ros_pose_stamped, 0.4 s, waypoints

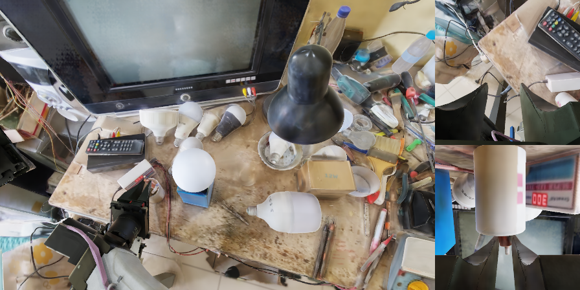R 262 218 88, 80 2 -60, -2 100 1, 14. L 213 410 238, 40 47 -79, 75 -66 -1, 38. Camera 145 10 628, 44 9 -89, 20 -98 0
right_pose: {position: {x: 0.2617, y: 0.2178, z: 0.0876}, orientation: {x: -0.005, y: 0.895, z: 0.009, w: 0.446}}
right_gripper: {position: 0.0143}
left_pose: {position: {x: 0.2127, y: 0.4098, z: 0.2379}, orientation: {x: -0.862, y: -0.388, z: -0.295, w: 0.138}}
left_gripper: {position: 0.0378}

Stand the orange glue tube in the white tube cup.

right_pose: {position: {x: 0.2621, y: 0.2171, z: 0.0921}, orientation: {x: 0.000, y: 0.895, z: 0.011, w: 0.446}}
right_gripper: {position: 0.0271}
left_pose: {position: {x: 0.2129, y: 0.4099, z: 0.2381}, orientation: {x: -0.862, y: -0.388, z: -0.295, w: 0.138}}
left_gripper: {position: 0.0376}
